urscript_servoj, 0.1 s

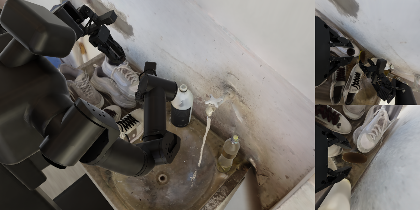R joints -34 -15 48 -91 -60 71 -31, 439 22 61, 33 25 -91, 60 -80 0, 73. L joints -9 33 -13 -134 -33 75 -83, 415 186 237, 33 -47 -82, -82 -57 0, 31. Camera -73 -573 1137, 39 42 -82, 73 -68 0
servoj([-0.5998, -0.2590, 0.8402, -1.5853, -1.0419, 1.2415, -0.5373]) # right
rq_move(75) # right
servoj([-0.1640, 0.5803, -0.2269, -2.3400, -0.5789, 1.3131, -1.4530]) # left
rq_move(179) # left

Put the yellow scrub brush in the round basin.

servoj([-0.6255, -0.2520, 0.8925, -1.5185, -0.9980, 1.1755, -0.4748]) # right
rq_move(77) # right
rq_move(255) # left
